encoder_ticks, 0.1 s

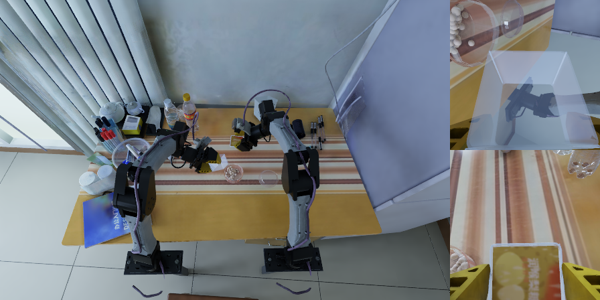R joints 9 129 108 -54 -47 -68, 462 -68 117, 7 76 -65, 99 -11 -2, 55. L joints -14 113 85 -60 65 -11, 327 25 155, -20 -88 -42, 7 -44 89, 55. Camera -80 -13 971, 50 0 -87, -2 -100 -1
2146,3512,3277,1436,1509,1275,55,1894,3339,3016,1367,2787,1918,55

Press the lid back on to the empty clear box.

2146,3512,3277,1436,1509,1275,44,1916,3283,2979,1354,2728,2105,45
